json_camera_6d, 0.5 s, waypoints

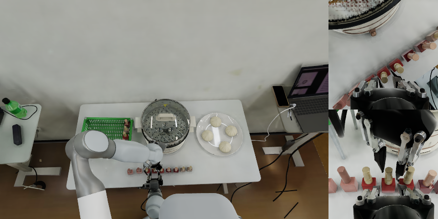R -58 384 1286, -4 -27 96, 100 -4 4, 39. L -57 355 1258, -1 49 87, 82 50 -27, 35. Camera 1348, 1 -49 -87
{"right": {"position": [-0.058, 0.384, 1.286], "rotation": [-0.025, -0.961, -0.275, 0.999, -0.036, 0.035], "gripper": 0.039}, "left": {"position": [-0.057, 0.355, 1.258], "rotation": [0.566, -0.714, 0.412, 0.824, 0.498, -0.269], "gripper": 0.035}}

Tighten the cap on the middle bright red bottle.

{"right": {"position": [-0.058, 0.384, 1.296], "rotation": [-0.021, -0.962, -0.271, 0.999, -0.032, 0.035], "gripper": 0.039}, "left": {"position": [-0.058, 0.356, 1.258], "rotation": [0.302, -0.828, 0.472, 0.953, 0.269, -0.137], "gripper": 0.036}}
